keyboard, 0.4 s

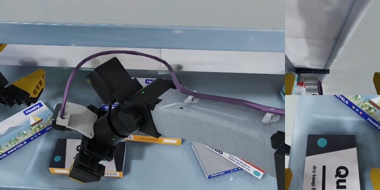R -130 515 346, -68 73 7, 6 -4 100, 92. L -213 333 430, 56 -13 82, -21 -98 -1, 92. Camera 558, 0 72 70, 100 0 0

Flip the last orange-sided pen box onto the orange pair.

R> d33 r13 s7 i1
